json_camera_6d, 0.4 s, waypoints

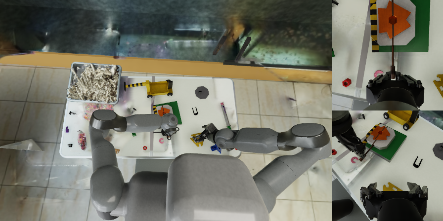R 197 136 1286, -31 1 95, 70 -67 23, 89. L 15 160 1361, -2 32 95, 98 -18 8, 14. Camera 1388, 1 -31 -95
{"right": {"position": [0.197, 0.136, 1.286], "rotation": [-0.639, -0.742, -0.201, 0.704, -0.670, 0.235], "gripper": 0.089}, "left": {"position": [0.015, 0.160, 1.361], "rotation": [-0.193, -0.933, 0.305, 0.981, -0.176, 0.082], "gripper": 0.014}}

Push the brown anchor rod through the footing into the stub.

{"right": {"position": [0.197, 0.137, 1.286], "rotation": [-0.640, -0.742, -0.200, 0.704, -0.670, 0.235], "gripper": 0.089}, "left": {"position": [0.012, 0.144, 1.367], "rotation": [-0.197, -0.932, 0.305, 0.980, -0.181, 0.082], "gripper": 0.000}}
